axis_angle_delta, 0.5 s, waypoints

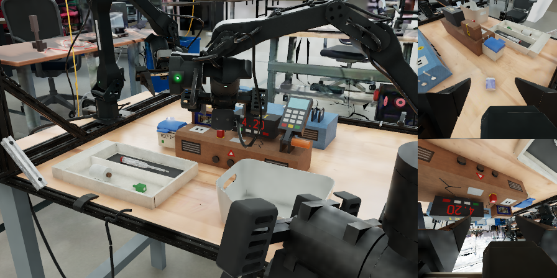R -95 9 145, 65 35 -67, -42 91 7, 80. L 97 297 107, -55 -53 -65, -70 72 0, 79. Camera -844 -372 426, 81 45 -38, 49 -87 -1

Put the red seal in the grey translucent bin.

right position: -0.8 0.3 -1.1; rotation: -0.60 -0.61 0.52 5.8
left position: 0.0 0.0 0.0; gripper: 7.9
